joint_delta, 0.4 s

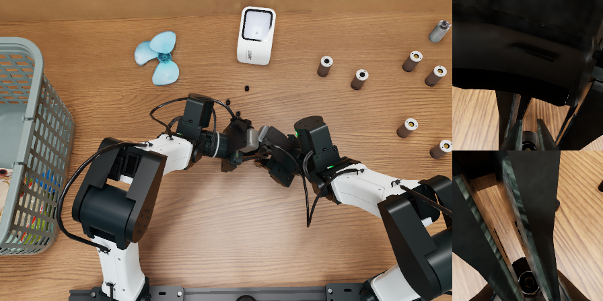R joints 24 99 38 12 -27 -28, 318 -31 45, 35 64 -68, 87 -48 0, 30. L joints -20 117 56 8 63 50, 319 -29 68, -7 -93 -36, -100 5 5, 8. Camera 33 29 902, 33 3 -94, -1 -100 -4

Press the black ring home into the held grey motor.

R499483505479505503489 L517447517415507530505
